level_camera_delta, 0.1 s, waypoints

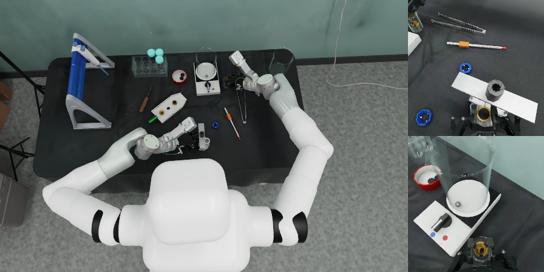R 110 1160 698, -55 64 54, 70 0 72, 21. L -29 1162 410, 68 64 36, 47 0 -88, 22. Camera 1229, 0 94 34, 100 0 0

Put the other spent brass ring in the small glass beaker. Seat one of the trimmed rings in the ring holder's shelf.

R500500500500500500513 L500499499500500500493
